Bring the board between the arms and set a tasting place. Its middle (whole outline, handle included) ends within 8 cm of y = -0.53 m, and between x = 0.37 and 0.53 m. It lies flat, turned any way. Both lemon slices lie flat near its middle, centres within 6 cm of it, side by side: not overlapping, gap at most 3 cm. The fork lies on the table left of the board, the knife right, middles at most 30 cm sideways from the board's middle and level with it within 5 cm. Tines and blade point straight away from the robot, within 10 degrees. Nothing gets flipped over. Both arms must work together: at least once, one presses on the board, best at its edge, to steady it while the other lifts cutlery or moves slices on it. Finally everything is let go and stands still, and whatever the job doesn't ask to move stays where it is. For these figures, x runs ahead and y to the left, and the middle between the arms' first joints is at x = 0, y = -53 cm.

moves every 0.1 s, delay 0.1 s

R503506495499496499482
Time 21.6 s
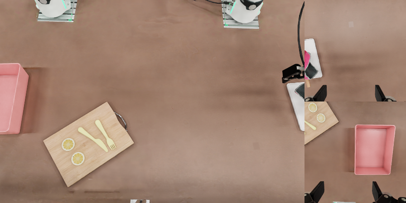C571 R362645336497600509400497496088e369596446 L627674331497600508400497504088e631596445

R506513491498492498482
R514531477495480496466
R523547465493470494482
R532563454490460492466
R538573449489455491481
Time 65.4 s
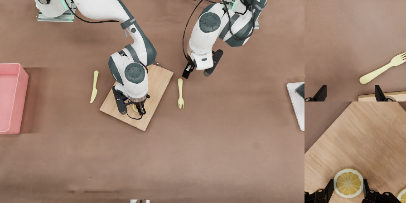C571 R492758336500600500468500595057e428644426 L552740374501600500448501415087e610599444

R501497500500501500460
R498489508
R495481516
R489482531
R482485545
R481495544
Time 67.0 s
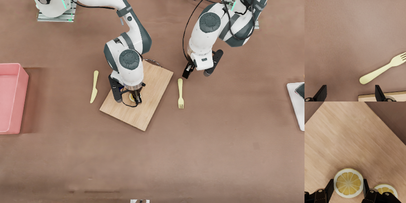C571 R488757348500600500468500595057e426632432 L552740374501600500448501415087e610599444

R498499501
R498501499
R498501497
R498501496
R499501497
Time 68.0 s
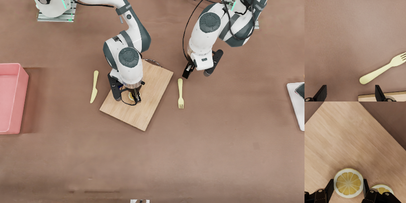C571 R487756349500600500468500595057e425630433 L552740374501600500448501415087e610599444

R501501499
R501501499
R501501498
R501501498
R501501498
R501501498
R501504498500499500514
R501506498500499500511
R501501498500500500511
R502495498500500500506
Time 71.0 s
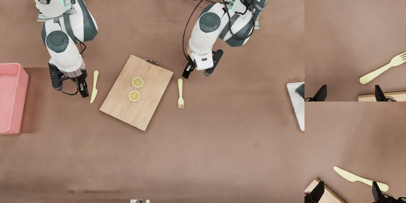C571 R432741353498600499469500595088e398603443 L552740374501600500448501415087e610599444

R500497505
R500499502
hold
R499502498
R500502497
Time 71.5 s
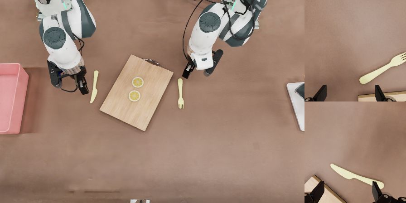C571 R432739356500600500468500595088e396602444 L552740374501600500448501415087e610599444

R500502498
R501502498
R501502498
R501502498
R501502498
R501502498
R501502498
R501502498
R501502497
R501501497
R501501497
R501500497
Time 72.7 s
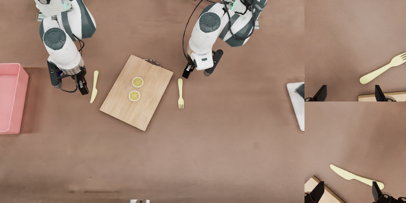C571 R431740356500600500468500595088e396602444 L552740374501600500448501415087e610599444

hold
hold
hold
hold
hold
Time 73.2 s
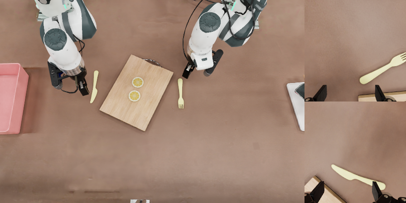C571 R432740355500600500468500595088e397602443 L552740374501600500448501415087e610599444

hold
hold
hold
hold
hold
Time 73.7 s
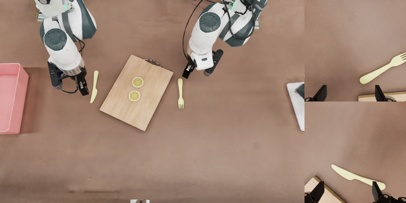C571 R432740355500600500468500595088e397602443 L552740374501600500448501415087e610599444

hold
hold
hold
hold
hold
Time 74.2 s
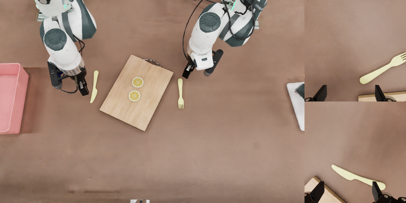C571 R432740355500600500468500595088e397602443 L552740374501600500448501415087e610599444

done
